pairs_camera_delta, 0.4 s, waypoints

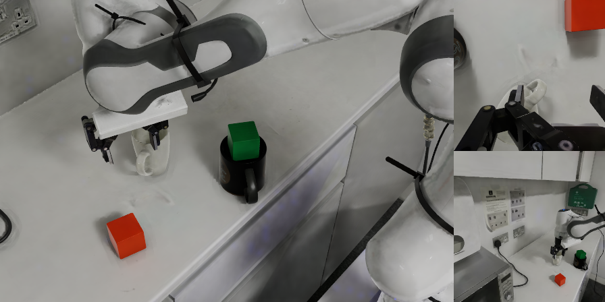R -165 3 982, 0 69 72, -91 30 -29, 76. Camera 839, 0 -70 -72

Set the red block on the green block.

position x=-12 y=+80 z=-49 rotation rx=-0.4 ry=-3.6 rz=-3.4 grip=-1
